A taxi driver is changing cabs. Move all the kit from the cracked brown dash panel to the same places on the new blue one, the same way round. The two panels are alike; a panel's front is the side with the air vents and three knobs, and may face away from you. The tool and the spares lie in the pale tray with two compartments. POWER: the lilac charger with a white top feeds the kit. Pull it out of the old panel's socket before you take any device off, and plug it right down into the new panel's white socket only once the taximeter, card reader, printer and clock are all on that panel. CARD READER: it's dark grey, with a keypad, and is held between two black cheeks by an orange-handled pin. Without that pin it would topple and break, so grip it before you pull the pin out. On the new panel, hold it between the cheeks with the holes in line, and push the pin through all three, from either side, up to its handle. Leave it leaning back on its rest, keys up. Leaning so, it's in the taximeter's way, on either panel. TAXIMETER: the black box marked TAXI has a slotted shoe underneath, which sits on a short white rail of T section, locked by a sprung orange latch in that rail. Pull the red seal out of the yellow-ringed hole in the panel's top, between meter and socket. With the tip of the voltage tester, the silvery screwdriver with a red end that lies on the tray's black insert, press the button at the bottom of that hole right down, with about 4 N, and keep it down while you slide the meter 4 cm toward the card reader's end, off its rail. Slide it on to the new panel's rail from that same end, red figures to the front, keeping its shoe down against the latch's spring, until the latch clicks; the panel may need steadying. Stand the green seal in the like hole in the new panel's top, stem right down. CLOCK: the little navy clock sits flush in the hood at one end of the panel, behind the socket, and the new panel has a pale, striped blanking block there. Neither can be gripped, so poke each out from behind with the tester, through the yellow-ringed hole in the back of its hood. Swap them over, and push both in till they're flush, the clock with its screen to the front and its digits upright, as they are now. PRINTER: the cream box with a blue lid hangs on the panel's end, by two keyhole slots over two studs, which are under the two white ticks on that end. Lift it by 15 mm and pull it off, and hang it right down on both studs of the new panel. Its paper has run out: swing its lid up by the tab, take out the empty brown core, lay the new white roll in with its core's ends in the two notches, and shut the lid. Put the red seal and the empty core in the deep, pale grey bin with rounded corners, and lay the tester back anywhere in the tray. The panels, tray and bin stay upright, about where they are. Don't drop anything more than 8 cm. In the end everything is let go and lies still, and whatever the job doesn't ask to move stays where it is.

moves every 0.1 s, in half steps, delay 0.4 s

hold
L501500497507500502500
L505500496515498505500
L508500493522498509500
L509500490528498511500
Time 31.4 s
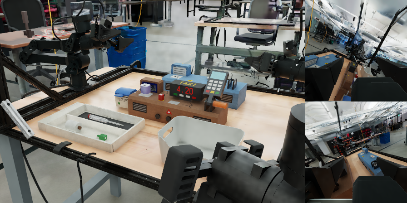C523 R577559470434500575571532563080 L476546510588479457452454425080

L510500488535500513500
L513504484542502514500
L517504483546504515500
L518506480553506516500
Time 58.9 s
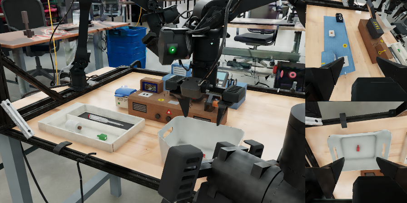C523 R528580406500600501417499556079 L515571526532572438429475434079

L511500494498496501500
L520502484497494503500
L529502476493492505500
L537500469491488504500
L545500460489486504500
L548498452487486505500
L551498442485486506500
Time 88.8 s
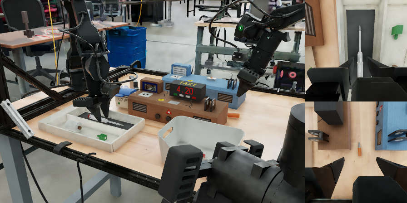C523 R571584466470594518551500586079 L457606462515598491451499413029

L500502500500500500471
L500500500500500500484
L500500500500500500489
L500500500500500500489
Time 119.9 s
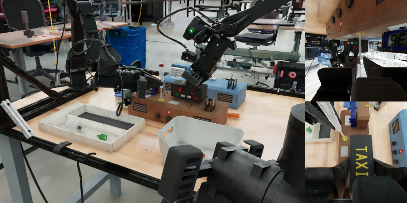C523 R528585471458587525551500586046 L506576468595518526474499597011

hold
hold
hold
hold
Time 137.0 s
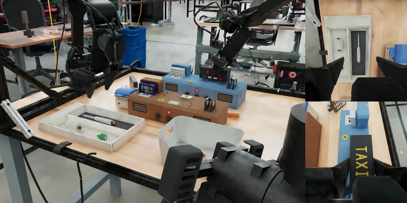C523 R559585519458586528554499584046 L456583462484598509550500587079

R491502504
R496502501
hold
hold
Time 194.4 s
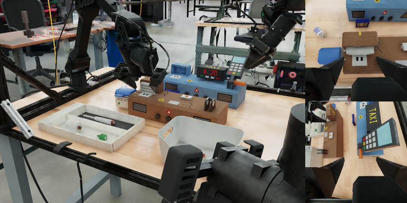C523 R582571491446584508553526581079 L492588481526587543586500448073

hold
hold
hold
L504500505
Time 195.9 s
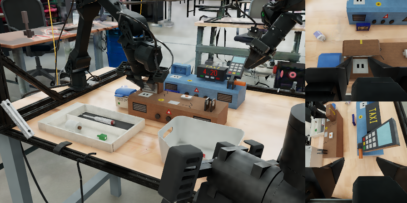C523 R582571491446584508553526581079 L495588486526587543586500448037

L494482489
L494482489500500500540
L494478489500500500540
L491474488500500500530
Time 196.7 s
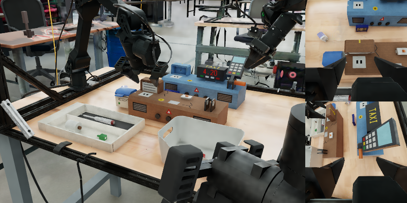C523 R582571491446584508553526581079 L494583483526586543585500448072

hold
hold
L517486511499498492500
L555446539498496471500
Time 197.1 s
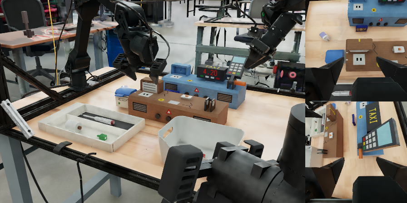C523 R582571491446584508553526581079 L493580482526586543585500448079

L590396579498492449500
L597364609499486436500
L575366615503482439500
L541406585505486457500
L514460537504494481500
L501492508
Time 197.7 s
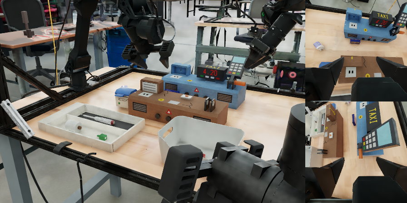C523 R582571491446584508553526581079 L505567492544579543585479452079

hold
hold
hold
L506526500502502510500
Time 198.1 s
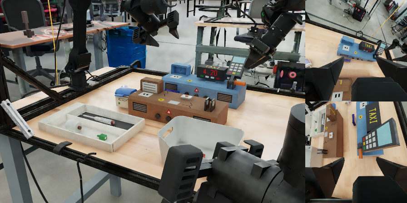C523 R582571491446584508553526581079 L513551506559565548581459457079

L519594499503506531500
L525670503503512552500
L515712511501514564500
L500698517497514561500
L492634514496510540500
L496554506497504516500
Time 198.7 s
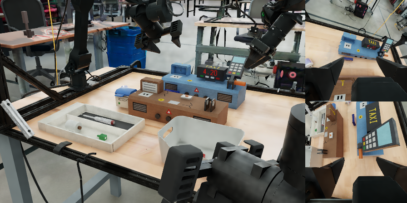C523 R582571491446584508553526581079 L515563506551572548584471455079

L500510500
hold
hold
hold
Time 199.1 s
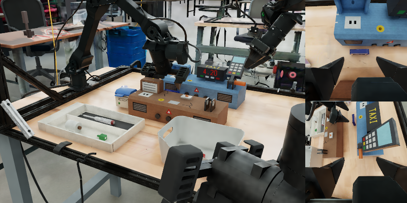C523 R582571491446584508553526581079 L515596509526586543586500448079

hold
L504510505
L508520510
L508526514
L508526514
L508526514
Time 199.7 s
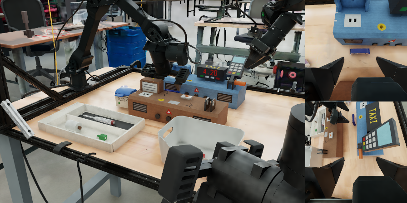C523 R582571491446584508553526581079 L515596509526586543586500448079

L507526512
L505518507
L501510504
L501506502
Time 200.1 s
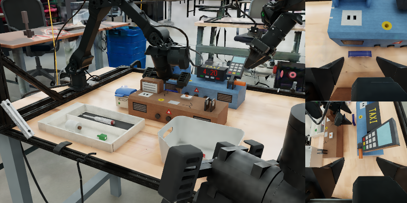C523 R582571491446584508553526581079 L516601512526586543586500449079

L501506502
L501504502500502500460
L498502501500502500460
L498500501500500500460
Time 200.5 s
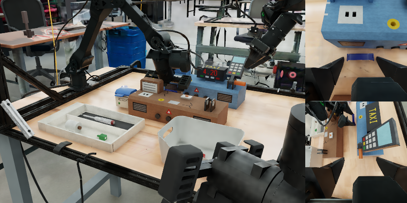C523 R582571491446584508553526581079 L517604513526586543586500449079

L498500501501500502460
L500500500500500500460
L500500500500500500460
L500490500
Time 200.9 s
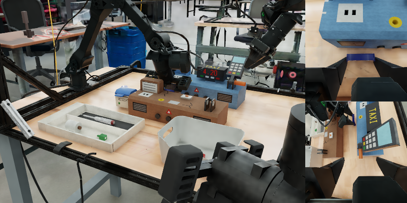C523 R582571491446584508553526581079 L517605513526586543586500448060

L500474500
L500468500
L500468500
L498470501
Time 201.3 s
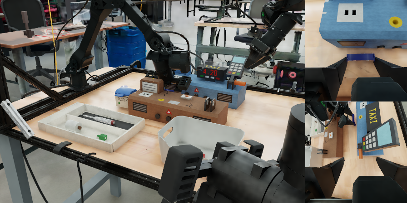C523 R582571491446584508553526581079 L517605513526586543586500448061

L497472499
L496472495
L495470493
L495470493
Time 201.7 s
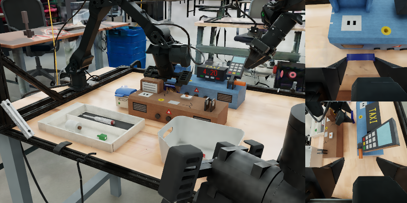C523 R582571491446584508553526581079 L517599513526586543585500448061

L495470493
L496472495
L496472495
L495472493
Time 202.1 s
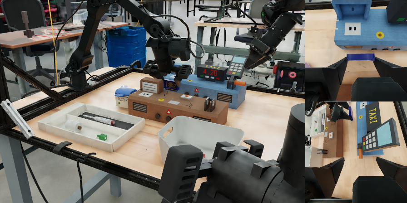C523 R582571491446584508553526581079 L517593512526586543585500448061

L495470493
L495470493
L495472493
L496472495
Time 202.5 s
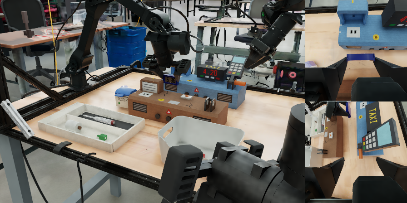C523 R582571491446584508553526581079 L516588511526586543585500448061

L497484497
L499494498
hold
hold
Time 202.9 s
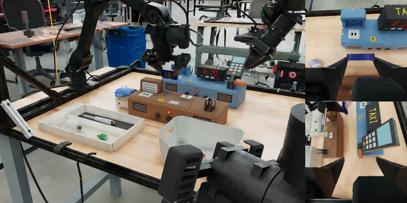C523 R582571491446584508553526581079 L515582510526586543585500448061

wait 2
L507502512
L524508547500502500490
L537514587500504500490
L541514608
L534512602502504499490
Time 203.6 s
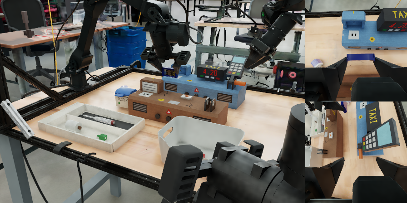C523 R582571491446584508553526581079 L515580510526586543586500448061

L521508571
L509504529
L501500504
hold
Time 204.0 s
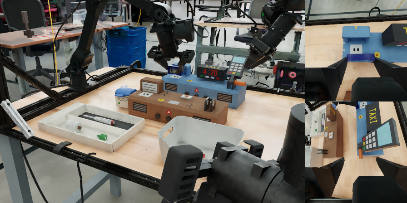C523 R582571491446584508553526581079 L522583527527586543585500447061

hold
hold
hold
hold
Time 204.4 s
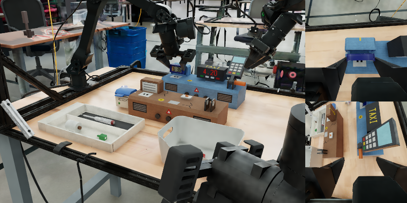C523 R582571491446584508553526581079 L524584533527586543584500446061

L504512505500504500490
L508522510
L505518509
L501510504
L500506500
L501506502
L501506502
L501504504
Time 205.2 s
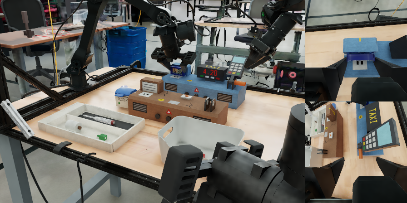C523 R582571491446584508553526581079 L525586534528586542583500444061

L502502506
L505502507
L504502505
L503502503500502500520
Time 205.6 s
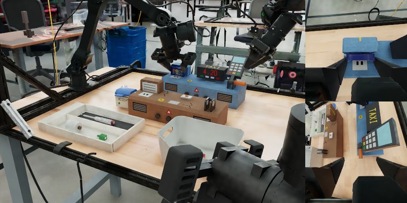C523 R582571491446584508553526581079 L525587534528586542583500444061

L500502500500502500520
L498502501501500502518
hold
hold
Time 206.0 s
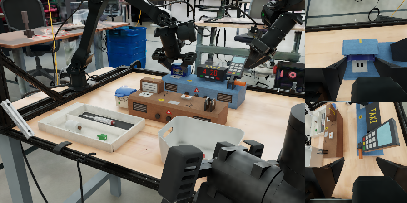C523 R582571491446584508553526581079 L525587536529586542583500444061

hold
hold
L494502489
L488504479498498501500
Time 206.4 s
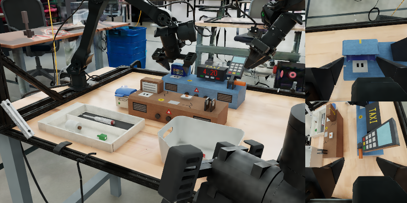C523 R582571491446584508553526581079 L525587536528586542583500444079

L484504476
L491502488499498498460
L497500497499500498460
L500500500500500500469
L500498500500500500489
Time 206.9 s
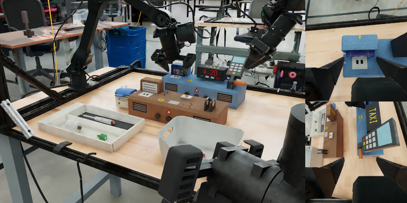C523 R582571491446584508553526581079 L524588533528586542583500444079

hold
hold
hold
hold
